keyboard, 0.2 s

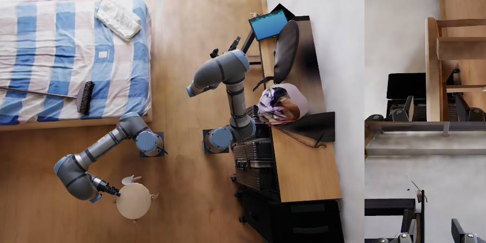R 342 1268 728, 52 0 85, -1 -100 0, 48. L -456 1705 -246, 91 0 -42, 1 100 0, 56. Camera 2006, 0 99 17, 100 0 0

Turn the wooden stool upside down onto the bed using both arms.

L> d2 s1 x10
